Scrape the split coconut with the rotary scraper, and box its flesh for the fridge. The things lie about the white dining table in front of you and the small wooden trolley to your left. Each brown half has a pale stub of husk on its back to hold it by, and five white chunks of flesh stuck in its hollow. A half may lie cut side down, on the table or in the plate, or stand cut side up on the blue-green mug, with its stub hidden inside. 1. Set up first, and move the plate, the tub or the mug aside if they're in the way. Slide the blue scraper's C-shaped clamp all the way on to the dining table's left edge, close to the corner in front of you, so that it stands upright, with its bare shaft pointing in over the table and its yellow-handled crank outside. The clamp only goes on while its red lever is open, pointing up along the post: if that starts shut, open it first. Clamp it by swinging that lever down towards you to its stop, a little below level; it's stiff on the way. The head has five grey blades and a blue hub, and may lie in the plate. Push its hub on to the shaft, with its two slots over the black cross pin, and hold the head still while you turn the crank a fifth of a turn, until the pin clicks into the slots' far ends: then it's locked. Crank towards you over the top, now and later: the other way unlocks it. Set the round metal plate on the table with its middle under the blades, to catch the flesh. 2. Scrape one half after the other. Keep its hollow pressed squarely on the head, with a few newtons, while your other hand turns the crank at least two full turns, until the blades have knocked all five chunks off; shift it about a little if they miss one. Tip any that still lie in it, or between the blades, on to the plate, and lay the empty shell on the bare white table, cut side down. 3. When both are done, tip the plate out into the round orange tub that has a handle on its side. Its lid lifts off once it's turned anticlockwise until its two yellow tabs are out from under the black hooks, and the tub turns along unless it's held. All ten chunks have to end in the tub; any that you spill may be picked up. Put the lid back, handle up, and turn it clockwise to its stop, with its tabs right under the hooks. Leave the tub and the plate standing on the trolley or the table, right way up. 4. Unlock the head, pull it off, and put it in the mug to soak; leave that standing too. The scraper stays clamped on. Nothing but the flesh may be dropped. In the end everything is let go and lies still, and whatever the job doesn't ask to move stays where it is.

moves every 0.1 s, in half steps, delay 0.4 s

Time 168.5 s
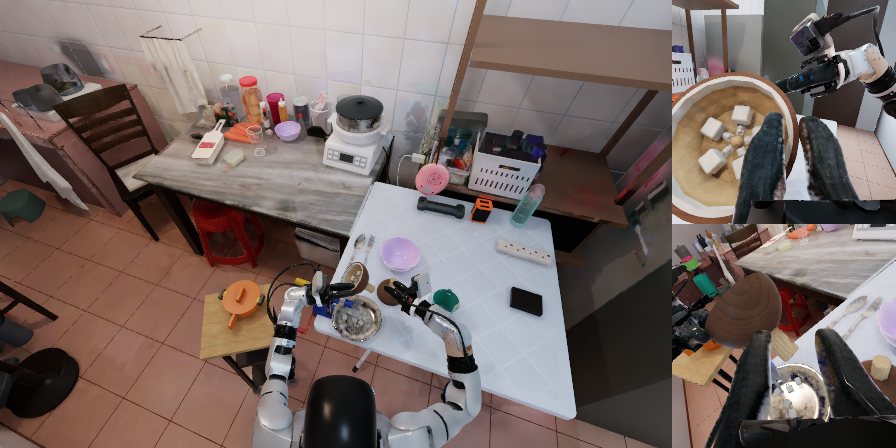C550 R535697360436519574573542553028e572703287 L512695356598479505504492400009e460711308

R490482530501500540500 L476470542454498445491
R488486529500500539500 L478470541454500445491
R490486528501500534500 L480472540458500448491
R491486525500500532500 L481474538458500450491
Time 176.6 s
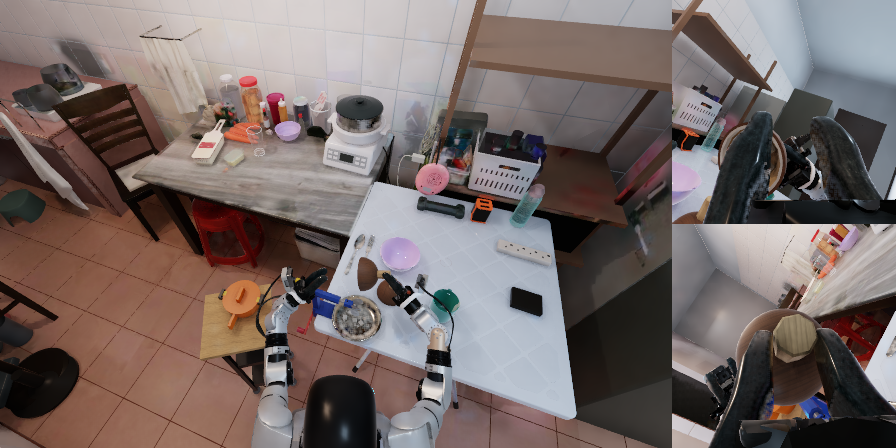C550 R534700369442485580530587539026e560715290 L492687364578446532509459409025e458716304

R512564461497508514490e473532453 L484548459529494555500
R509568464496508512490e470526458 L480550461529492555500
R506568467496508510490 L478552461527492556500
R507570469493508509490 L476552462527490556500
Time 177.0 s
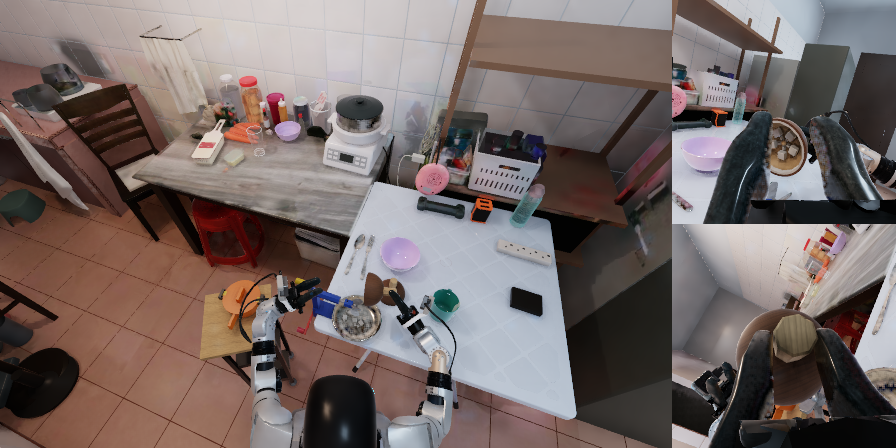C550 R538711360448482583522591534026e559722279 L488693357590467529524481405025e450717299

R504564473495506509490 L477550464526492554500
R500562472492504507490 L478550466524492551500
R499542481495502504490 L480542471520492544500
R497526488 L481536475517492538500
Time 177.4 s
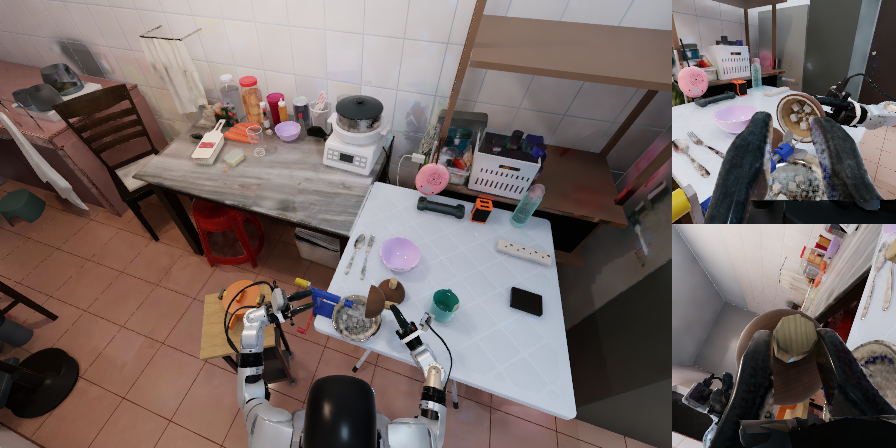C550 R539721354454479586516594532026e554727272 L483702351594493532533505406025e442718292

R498512494 L488520485511496523500
R498512494 L493510492504498511500
R498510494 L497504497
R498510494 L497504497
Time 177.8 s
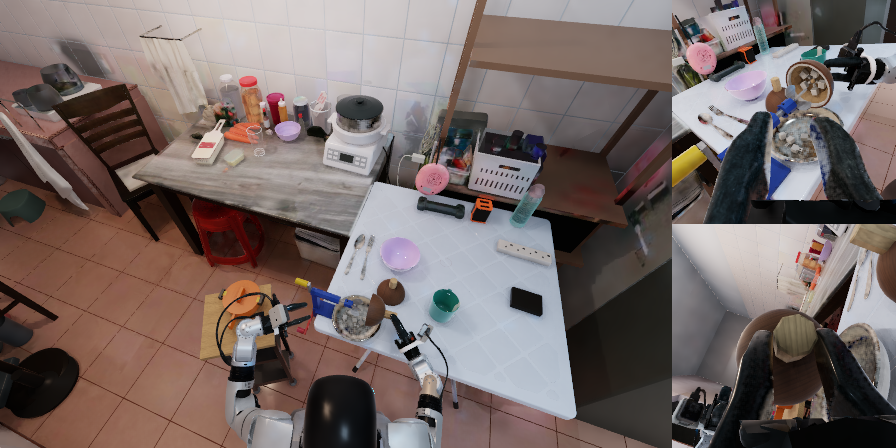C550 R540729351457478588512595530026e552728269 L479711345591517538533529410025e437719285

R498510494 L495506498
R498510494 L495506498
R498510494 L496508500
R499510496 L497508499
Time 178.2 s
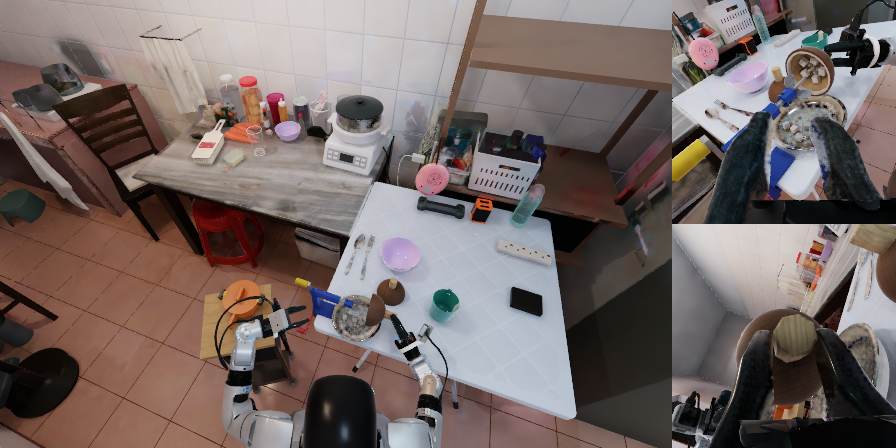C550 R540729351457478588512595530026e552728269 L479711344590519539532533411025e436719283

R499506496 L497508499
R499504498 L497508497
L497506497
L497506497
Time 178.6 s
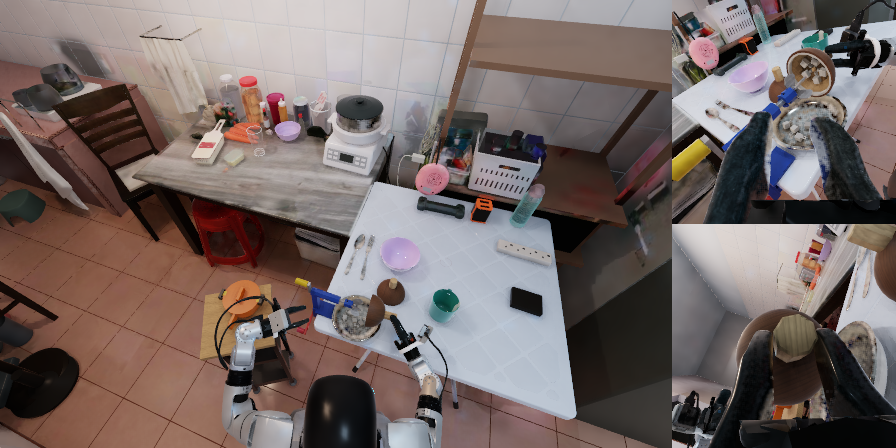C550 R540729351457479588512595529026e552728269 L479711344590519540532533411025e436719283

L497506497
L490510508510496513521
L483514517519494527521
R492500501500504500490 L477516529531490539512
R482498503501508502490 L475520536535488544500
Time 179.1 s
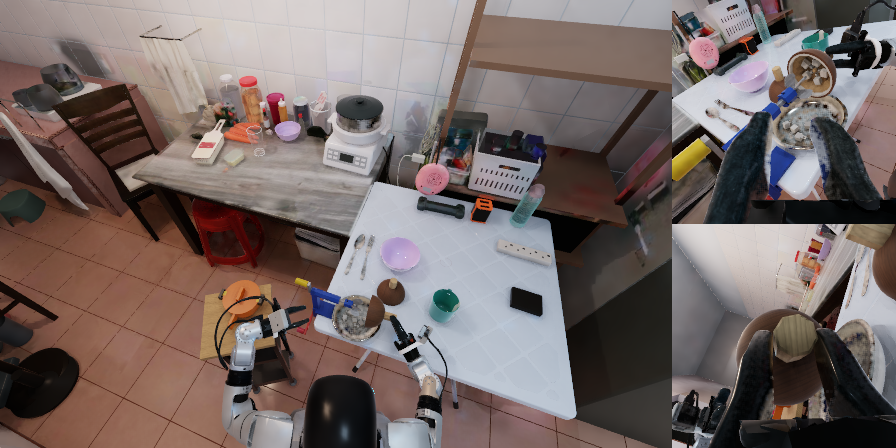C550 R540730350457479588512595529026e552728268 L479711344590519540532533411025e436719283

R474496506501508502490 L474520538538486547500
R473494508500508500490 L475520540538486547500
R471496509 L474520543539486549500
R469496508502504499490 L473522545539486549500
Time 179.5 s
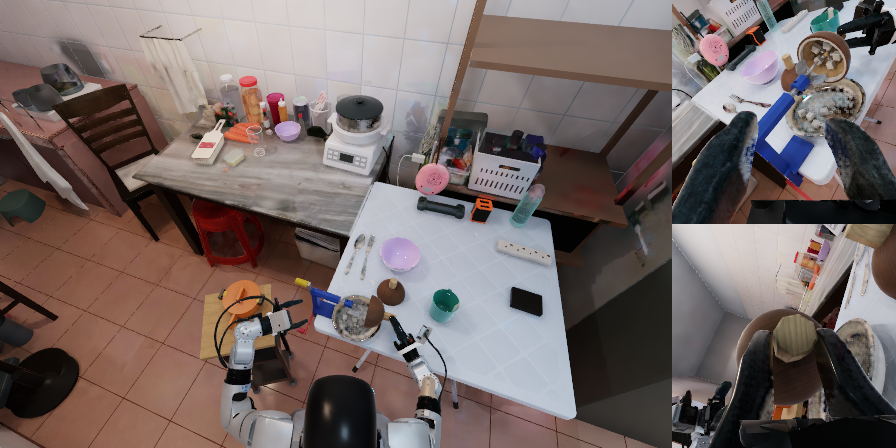C550 R539730350458479588512595528026e551729268 L476712348585526547530549418045e435718284

R471498509 L474522549537486550500
R470498510 L475522551537486550500
R474500510 L477524556537486550500
R473498508 L478526558537486550500
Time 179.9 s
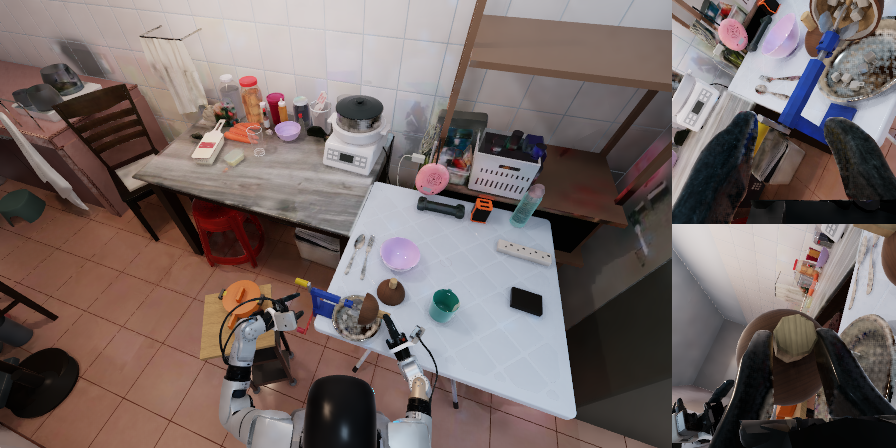C550 R534729352463478590513595528026e546730267 L472715356570535563517577439045e434716286

R477498507 L491530559526490539500
R477500507 L505534561517492526500
R474500506 L512534551505496513500
R472500505 L511534539499496507500
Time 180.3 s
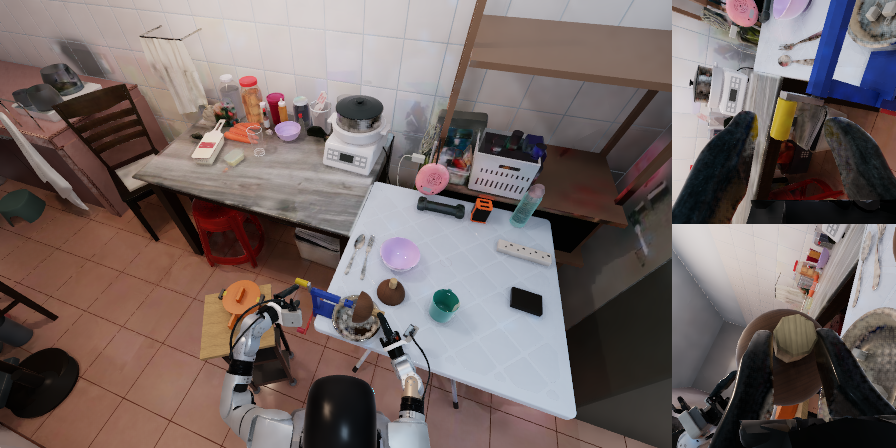C550 R530729353464478591513595529026e543731268 L469717366554535577497592460045e436715289

R473498502498494501490 L504524520
R475498501498492501490 L499516509
R474498500500490500490 L496508501
R474498500501490502490 L498504501
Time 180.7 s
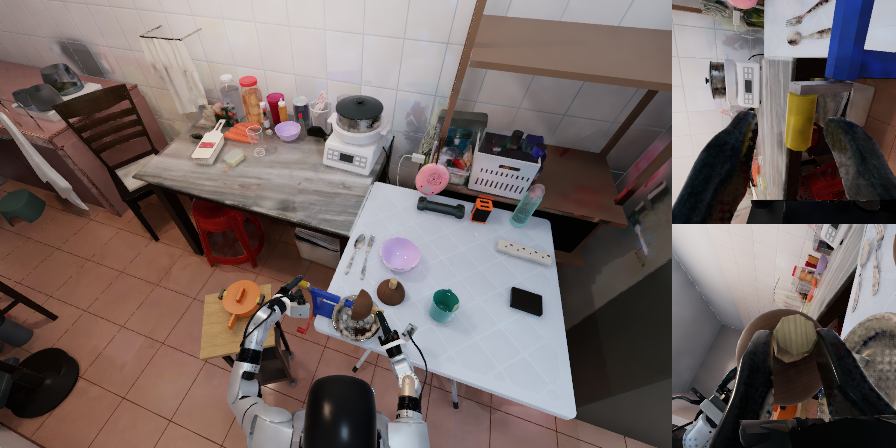C550 R530729354467478592515595528026e542731268 L471720375549533581489594468045e438714294

R474498500501490502490
R474498500501490502490
R474498500500490500490
R474498500498490501490
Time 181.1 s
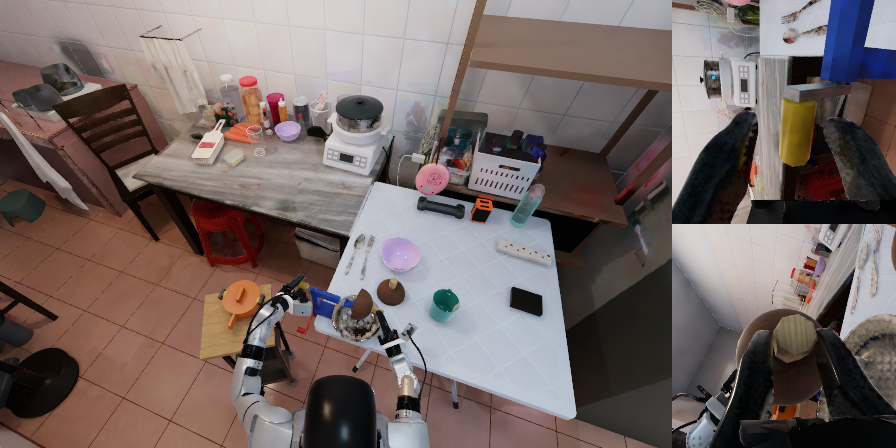C550 R530729355468478592515595528026e541731268 L472722376548535581488594467045e440714296

R474498500498490501490
R474498500500490500490
R474498500501490502490
R474500500501490502490
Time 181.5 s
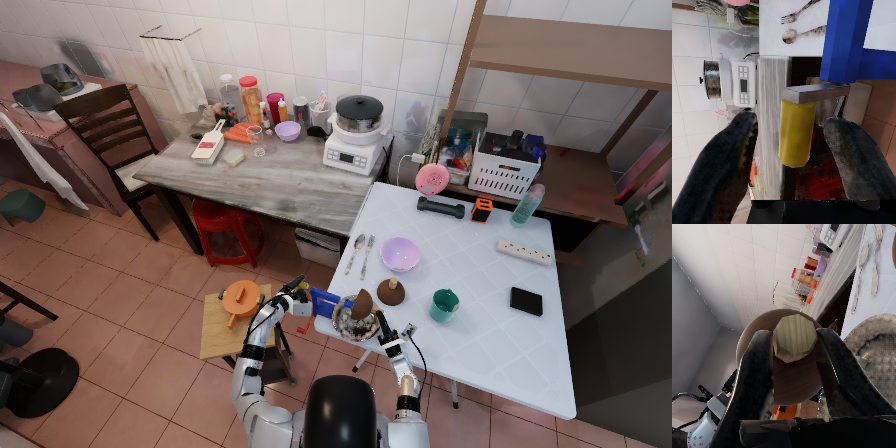C550 R530729355468478592515595528026e541731269 L472722376548535580488594467045e440714296

R474498500500490500490
R474498500498490501490
R474498500498490501490
R474498500500490500490
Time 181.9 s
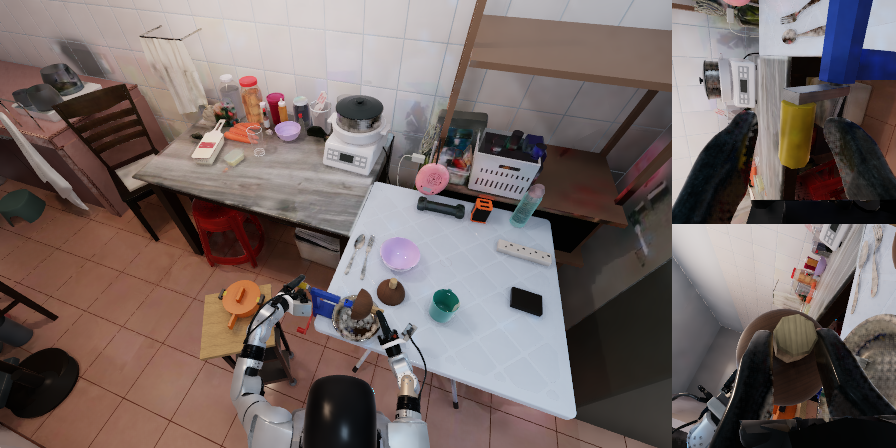C550 R530729355468478592515595528026e541731269 L472722376548535580488593467045e440714296

R473498498500490500490
R473498498500490500490
R471498498500490500490 L496502500502502499460
R468498500500490500490 L492504501502502499460
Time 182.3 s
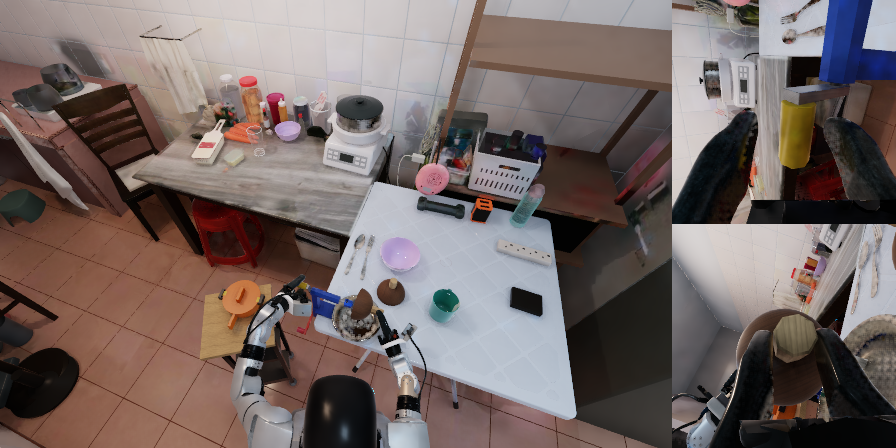C550 R530729355468478592515595528026e541731269 L472722376548535580488593467045e440714296

R465498499501490502490 L492506501502500499468
R465498499499490503490 L494502502500500500480
R463498500499490503490 L500518485500498500480
R461498498498488501490 L509536468500498500480
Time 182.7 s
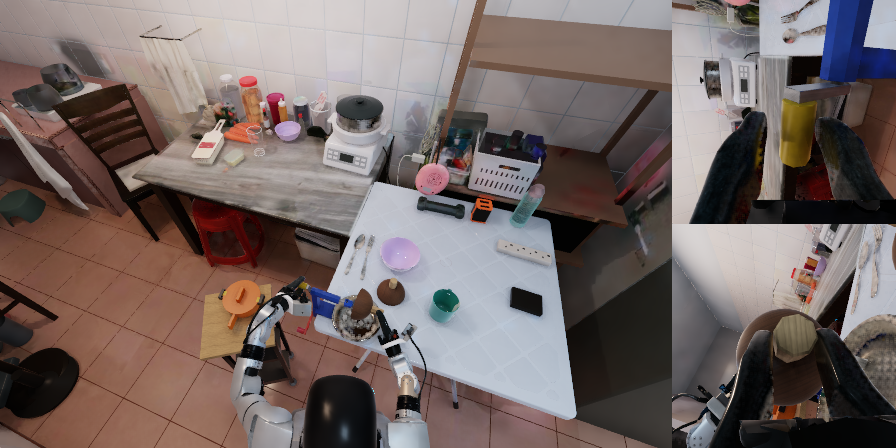C550 R530729355468478592515595528026e541731269 L472723376548535580488594467027e440714296

R461500498498488501490 L503560458
R458500497500486500490 L499582455494502502490
R460500497499486503490 L499576464488504503490
R477500501500494500490 L500584463483504505490
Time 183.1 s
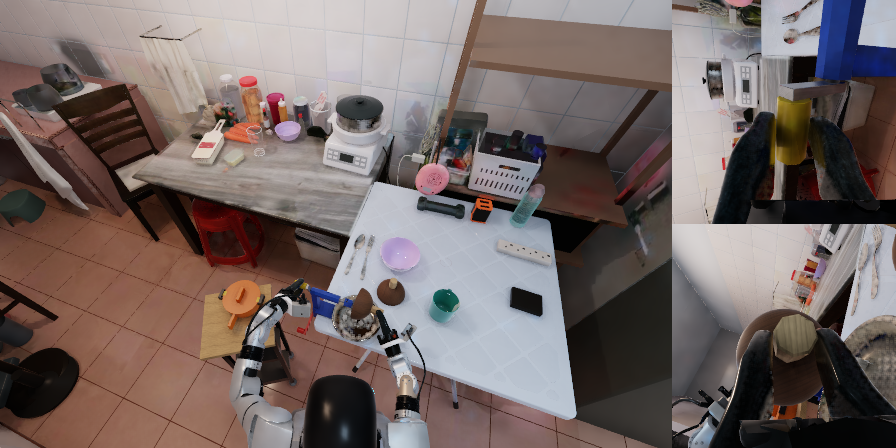C550 R530729355469478592515595528026e541731269 L471723375548532582489595469021e439714295

R479498502 L505574464488504503490
R475498501500494500490 L507558469496506500490
R472498500500492500490 L510568470493506503490
R472498500501492502490 L517572484487506505490
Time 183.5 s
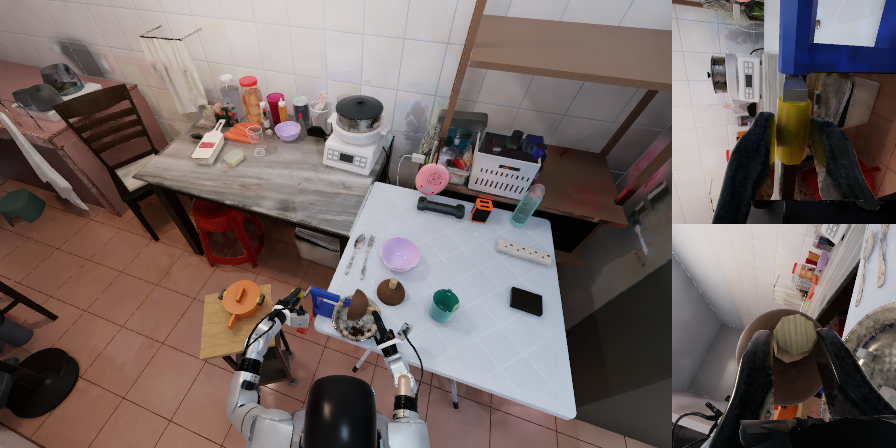C550 R527729355466478592515595528026e540731269 L469733370546533583489594469021e438718288

R471498498501492502490 L525566497485506506490
R471498498501490502490 L535546518483508505490
R471492498501490502490 L544518534486508503490
R473492498501490502490 L545504532489508500490
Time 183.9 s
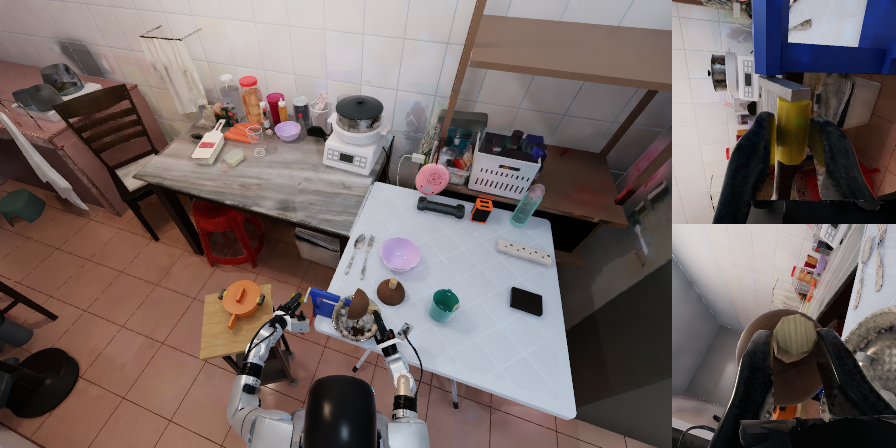C550 R527729355468478592516595528026e540731269 L469735370546526585492596475020e439719288

R473490498503490503490 L548478535497508497490
R472490500503490503490 L554454543502510495490
R472490500503490503490 L560434554506510493490
R472490500503490503490 L555434541512510491490
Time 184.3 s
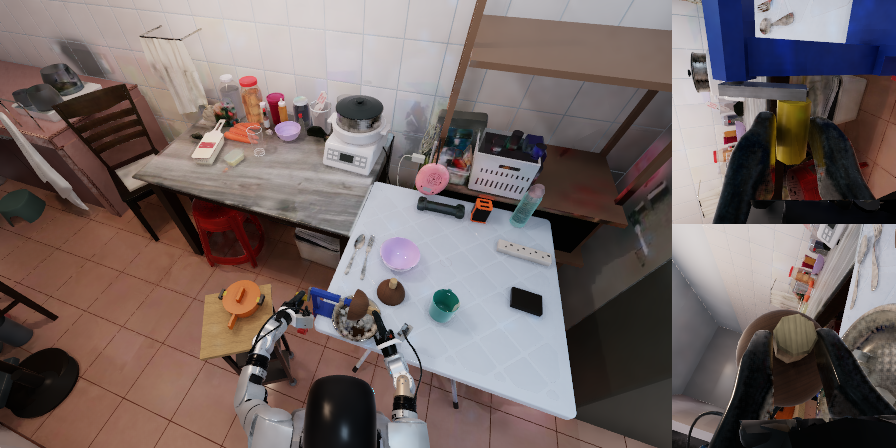C550 R527730355468480592516595527026e540731269 L471740375544535583488594467020e442718293

R470490501503488503490 L555414541515512490490
R470490499503488501490 L555396547517512489490
R470488499503488501490 L555396545517514489490
R472490500501490502490 L542428520507514491490
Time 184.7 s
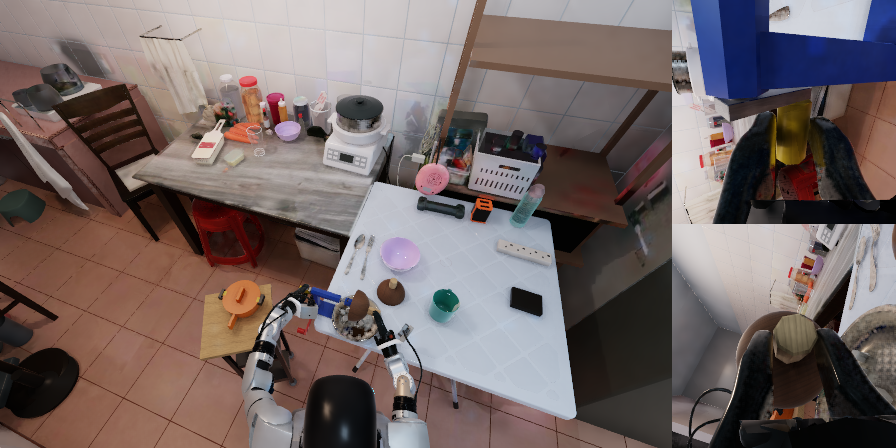C550 R528730355468479593516595527026e540731268 L474740382541544580485590459020e447713301

R474492500501490502490 L529434512509508490490
R474494500501490502490 L523430497512506487490
R474494500501490502490 L513430484514506486490
R476496499501490502490 L502444462516506487490
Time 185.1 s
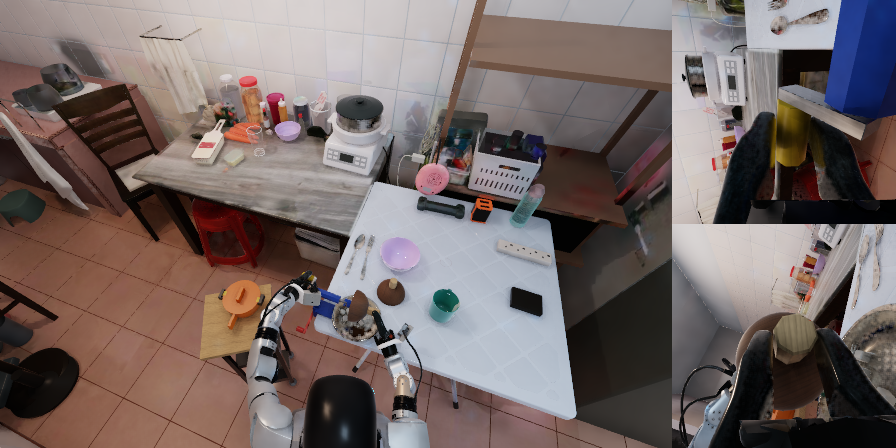C550 R527730355468479592516595527026e540731269 L477730388543542580483591461020e449709306

R476496499501490502490 L495470448511506489490
R477496501500492500490 L493498438508506493490
R478498500500492500490 L490524433502506495490
R478498500500492500490 L496532446499506496490
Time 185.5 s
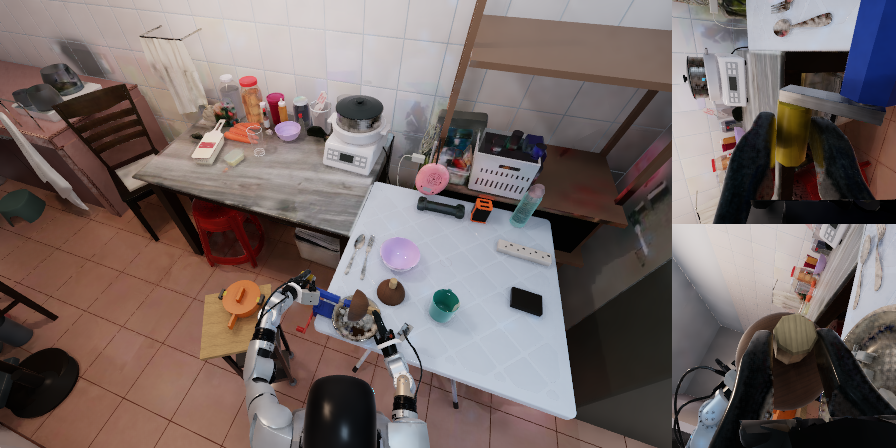C550 R527729355467478592515595528026e540731269 L475725385545539581485592464020e446710303

R478498500500492500490 L498552447493506499490
R480498499500492500490 L497570445491506499490
R480498499500492500490 L500566452491504499490
R480498499500492500490 L507562465494506500490
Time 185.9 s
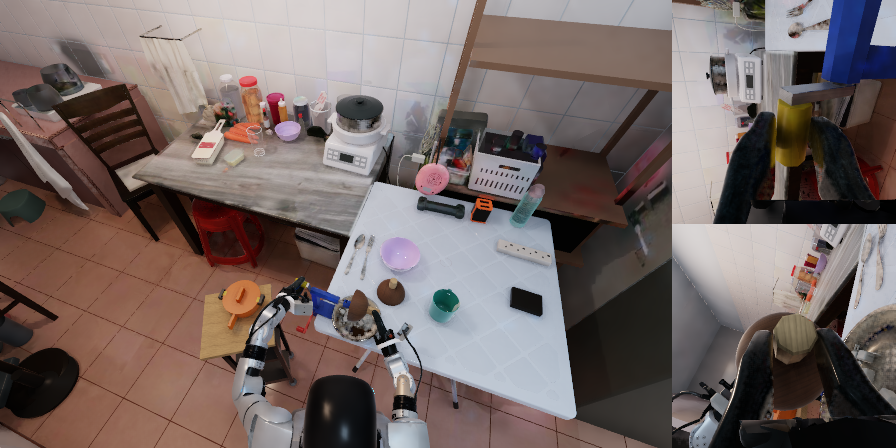C550 R527729355467478592515595528026e540731269 L472723377546531583489595471020e440715295

R480500497498492501490 L510556472497506499490
R480500497498492501490 L517566483494506500490
R480500497500490500490 L524570495488506503490
R480500497500492500490 L533550519486506503490
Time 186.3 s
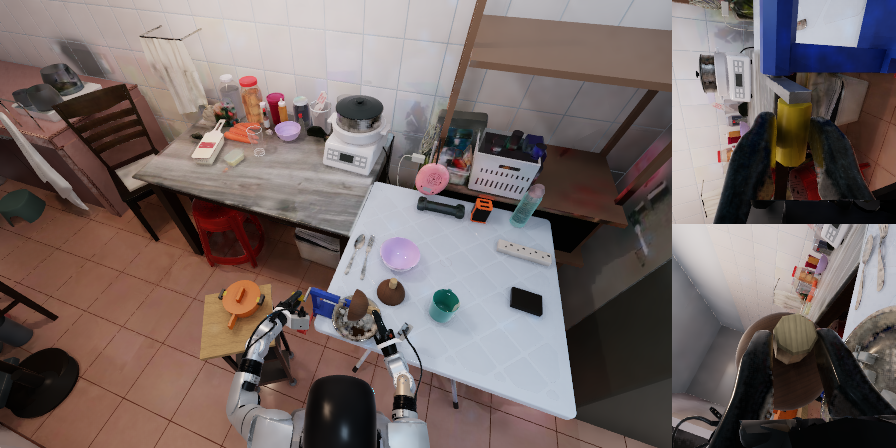C550 R527729355467478592515595528026e540731269 L469732370545532583489595469020e438718288

R480500499499492503490 L543526539490508502490
R480500499498492501490 L550498549494508500490
R480500499498492501490 L552472555499508496490
R480500497499490503490 L550456549504508494490
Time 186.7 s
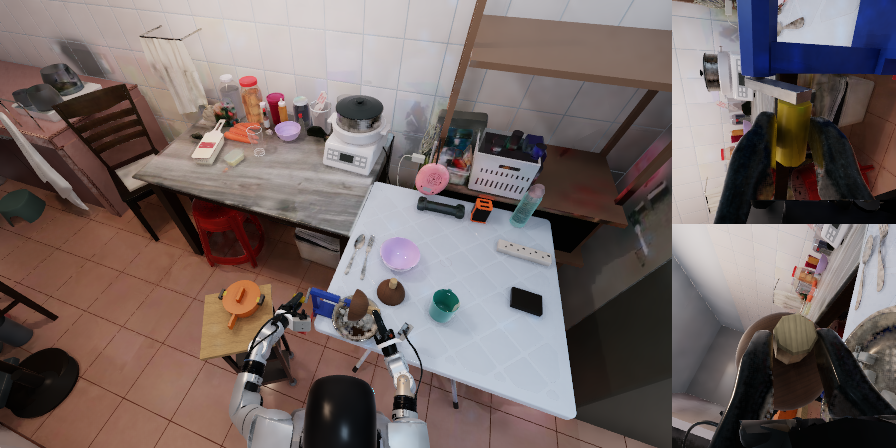C550 R527729355467478592515595528026e540731269 L470737371545531584490595471020e440719289

R480498497501490502490 L552432550508510493490
R478498498501492502490 L553412552512510491490
R478498500501492502490 L549414543513510489490
R480498499500492500490 L541414527513512489490
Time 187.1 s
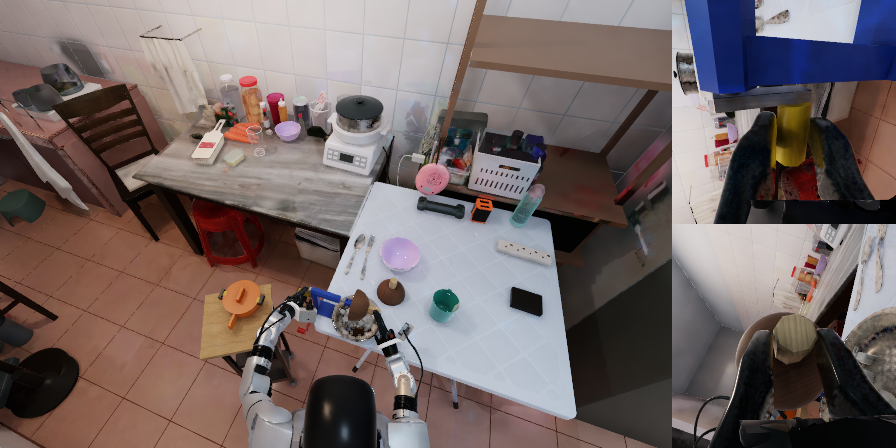C550 R528729355467478592515595528026e540731269 L473741379543541581485591462020e445715298

R482498498500492500490 L530436512503508492490
R483496500500494500490 L523430499507508491490
R483496500500494500490 L515424488513506489490
R485496500501494502490 L504440466515506488490
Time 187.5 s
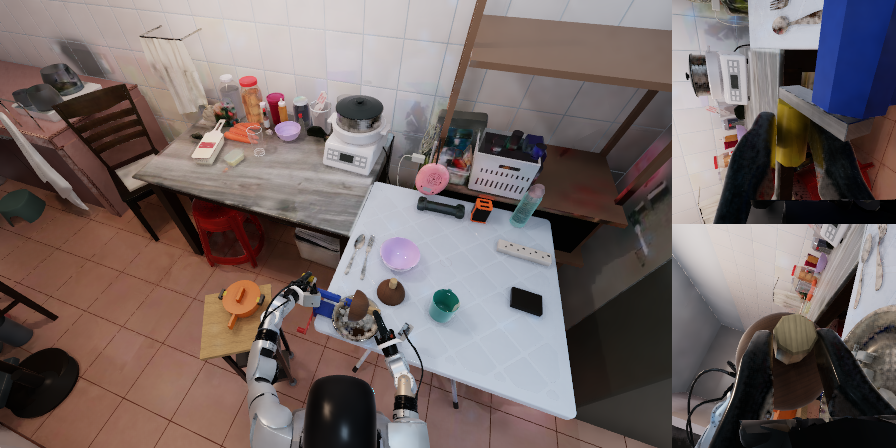C550 R527729355467478592515595528026e540731269 L477731387544539581485592463020e449709306

R485498500500494500490 L495464450511506489490
R485498500500494500490 L491494439505506491490
R487500499500494500490 L491522435502506495490
R487498499 L495530448e488532453
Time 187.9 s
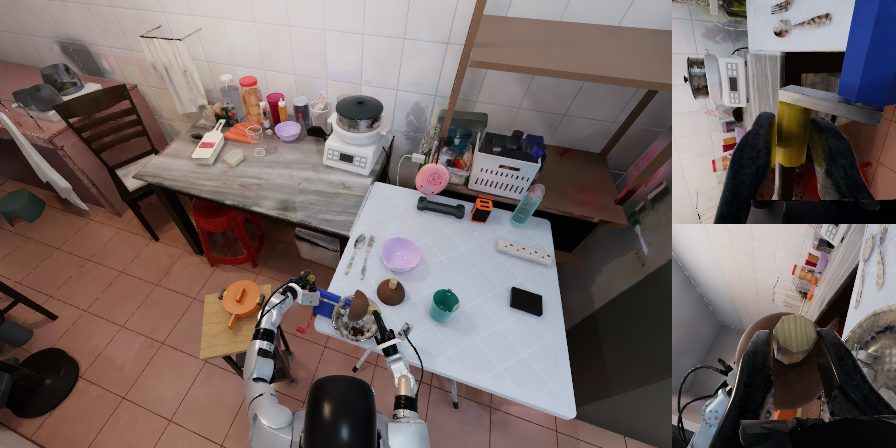C550 R527729355466478592515595528026e540731269 L476726385544540580485592463020e447710304

R487498499 L496552448493504499490e494532453
R489498500 L493572445492504501490
R489498500 L496568452490504502490
R489500500 L505568464492504501490
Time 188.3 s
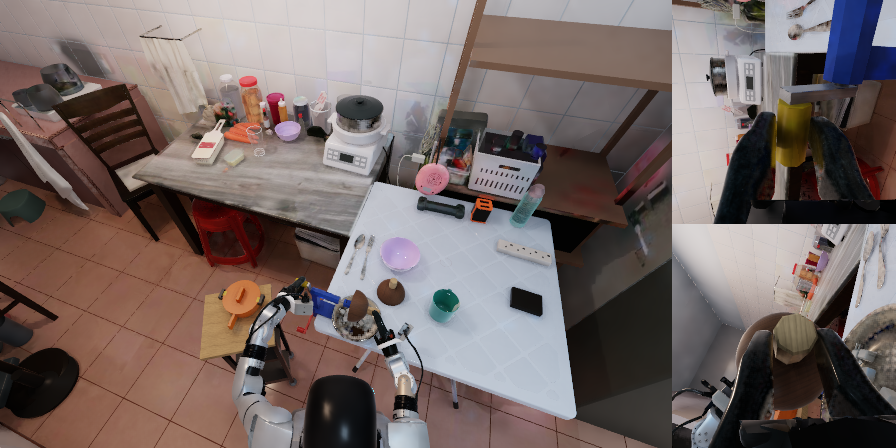C550 R527729355466478591514595528026e540731269 L472723377546531583489595471020e440715295

R489500500 L509552473
R489500500 L515562483496506500490
R489500500 L522566496490506502490
R489500500 L526554505486506503490
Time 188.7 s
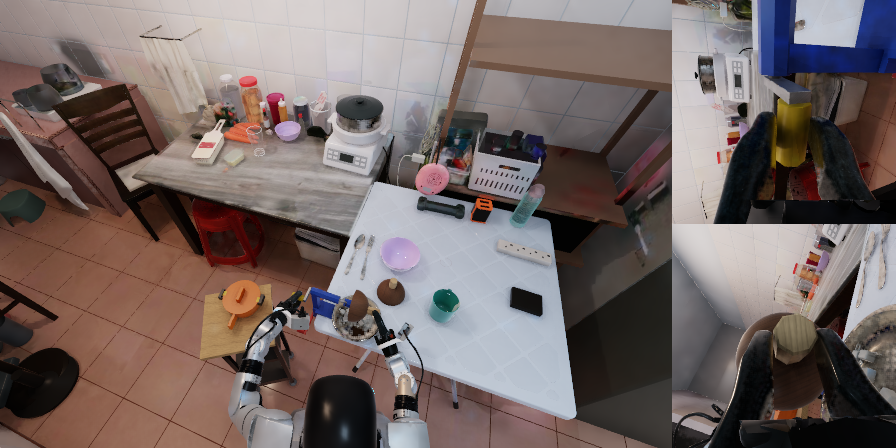C550 R527729355466478591515595529026e540731269 L469732370546533583489594469020e439719288

R491500499 L525536509490506502490
R491500499 L527524509491508499490
R491500499 L526516505495508498490
R491500499 L518510502497506497490
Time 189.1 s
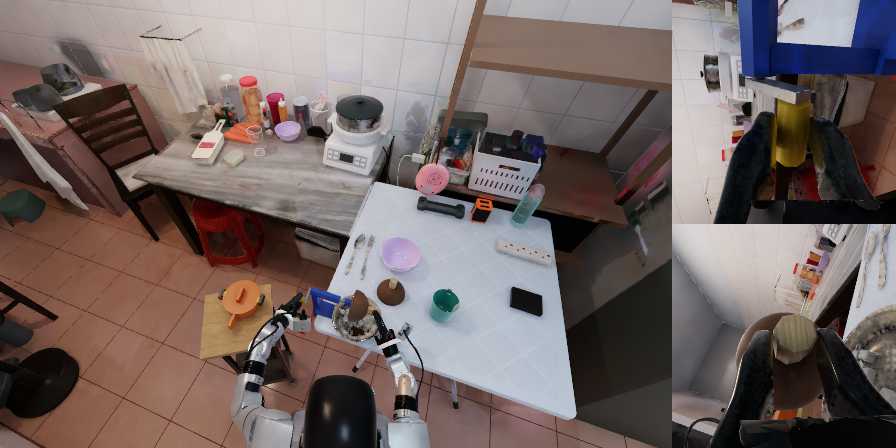C550 R527729355466477591514595529026e541731269 L470736371545530584490595471020e440720288

R491500499 L512506502497506497490
R491500499 L508506503497506497490
R492500501 L502504506499506496490
R494498500 L498502505
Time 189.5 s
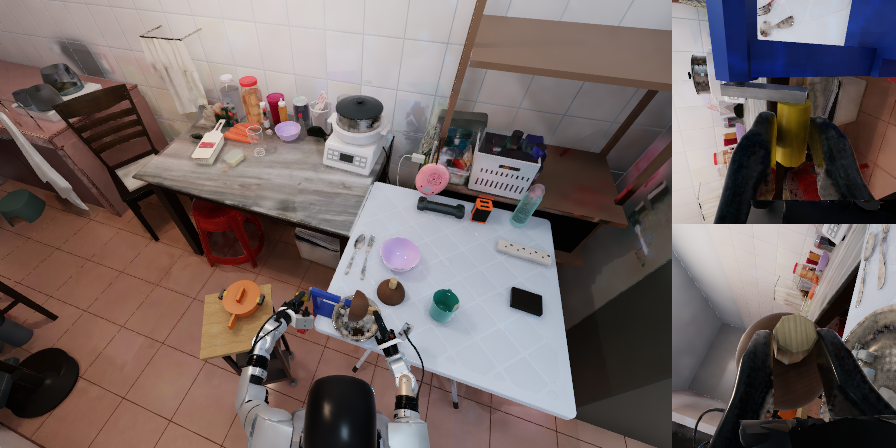C550 R527729354465478591515595529026e541731269 L471739374545534583488594468020e442719292

R496498500 L499502503
R496498500
R496498501
hold
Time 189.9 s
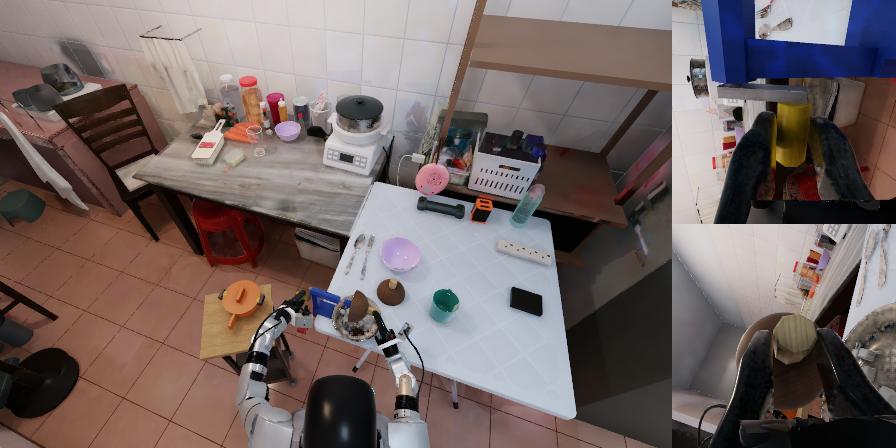C550 R527729354465478591514595529026e541731269 L471740375547534581487594468020e443718294

hold
hold
hold
hold
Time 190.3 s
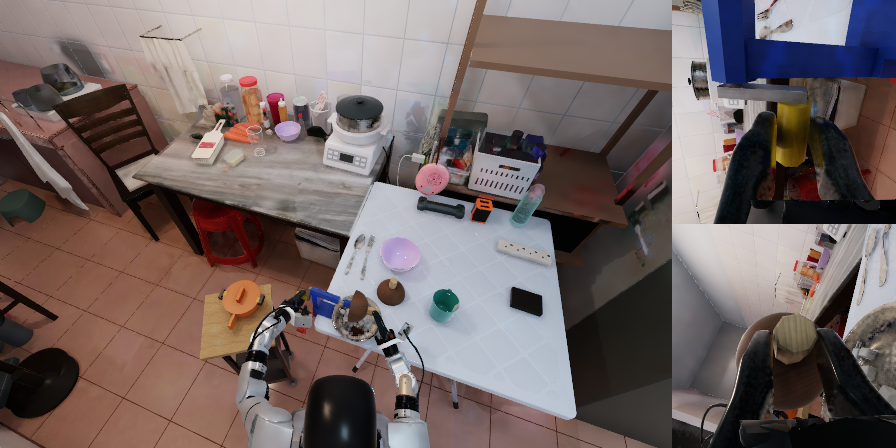C550 R527729354464478591514595529026e541731269 L471740375548534581487594468020e443717294

hold
R512500493 L500500500500500500527
R528500489 L500500500500500500527
R537494485496500491490 L487488473497500499522
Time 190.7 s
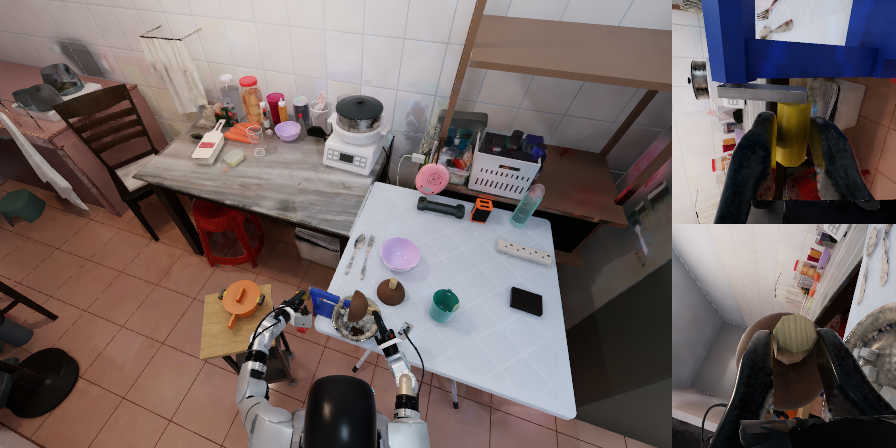C550 R527729355464478591514595529026e541731269 L471740375548534581488594468020e443717295

R544484487492502480490 L472476446497502497500
R541476488489502466490 L484450433486506480500
R531470492485502457490 L503430436475510465500
R526468494483502453490 L519428441466514451500
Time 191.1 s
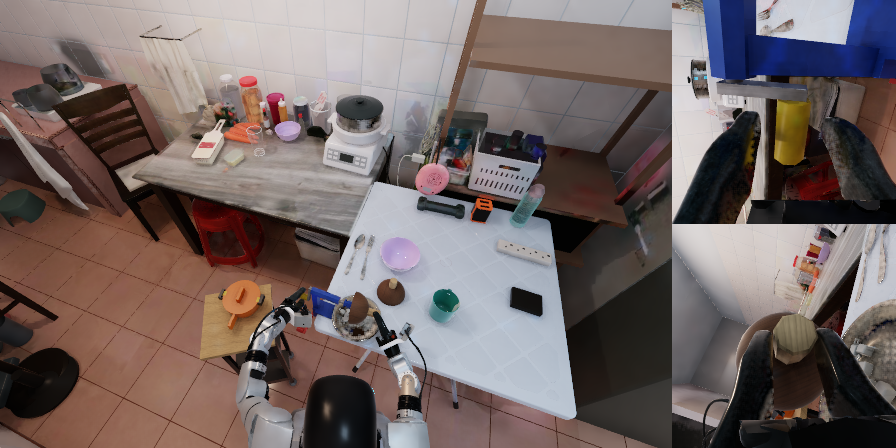C550 R529729353461480590515595528026e544730268 L471741374548535580489593466045e441718292

R526468494483502453490 L519432445463514450500
R529480493492504475490 L521438449460514449500
R533490491501504497490 L521442449458512450500
R534508493509506522490 L521444451458512450500
